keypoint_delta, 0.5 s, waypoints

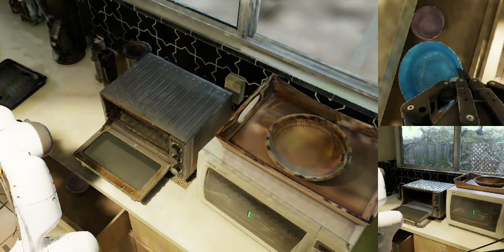R -694 1344 957, 46 89 0, -35 19 -92, 4. Camera 1579, 0 75 66, 100 0 0

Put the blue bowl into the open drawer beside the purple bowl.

R541582543509488529513493539
